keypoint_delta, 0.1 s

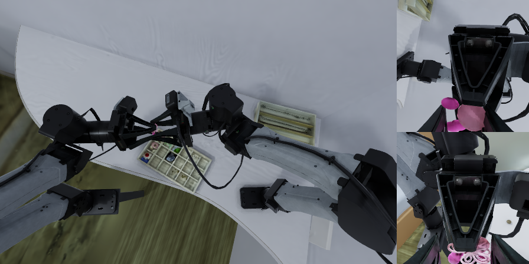R -77 446 140, -98 13 -15, -11 26 96, 43. L -89 454 138, 100 1 4, 0 -96 27, 30. Camera 668, 7 95 29, 100 -7 0

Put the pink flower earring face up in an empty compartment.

R500502500499503510502500499 L500500500500504498500495501
